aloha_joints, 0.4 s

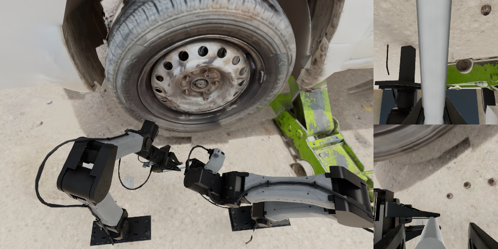R joints 72 61 30 -21 37 92, 176 -31 267, 72 29 -63, -26 -73 -63, 55. L joints -22 99 47 -35 50 -95, 201 31 197, -25 -72 -65, 95 -33 -1, 16. Camera -103 7 993, 53 -3 -85, -9 -100 -2
[-0.382, 1.725, 0.820, -0.616, 0.867, -1.650, 0.16, 1.259, 1.067, 0.525, -0.362, 0.641, 1.602, 0.56]

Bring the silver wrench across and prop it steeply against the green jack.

[-0.382, 1.725, 0.818, -0.614, 0.867, -1.652, 0.00, 1.246, 1.076, 0.523, -0.335, 0.605, 1.573, 0.00]
